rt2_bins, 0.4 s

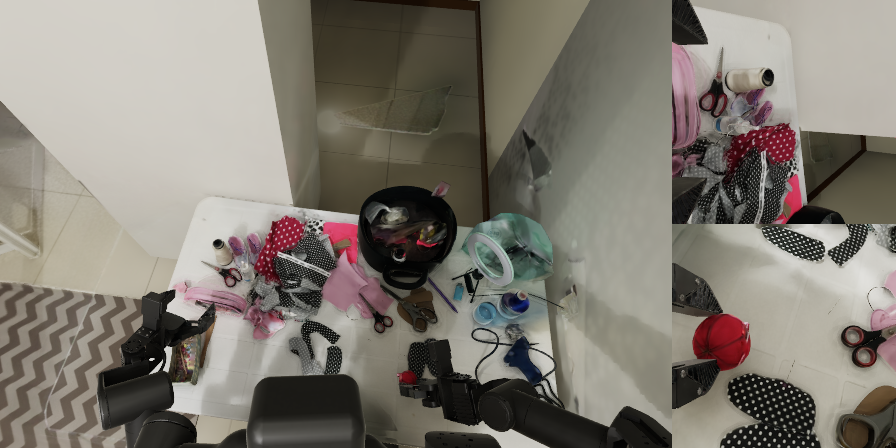R 209 -246 70, 20 37 -91, 28 -91 -31, 40. L 378 328 234, 79 -22 -57, -27 -96 -1, 108. Camera 55 -46 1269, 47 2 -88, 5 -100 0

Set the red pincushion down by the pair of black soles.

0 123 112 116 128 129 139 187 128 128 128 128 128 128 0
